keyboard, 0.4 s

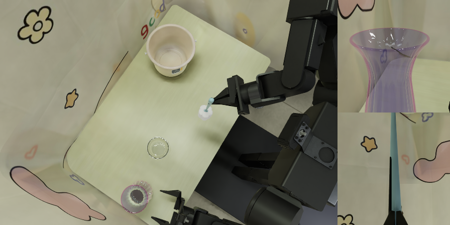R 128 684 165, -83 55 -10, 12 0 -99, 1. L -39 986 -168, -95 0 32, 32 0 95, 99. Camera 1167, 0 98 19, 100 0 0

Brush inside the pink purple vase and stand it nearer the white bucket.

R> x1 L> a37 f11 w8
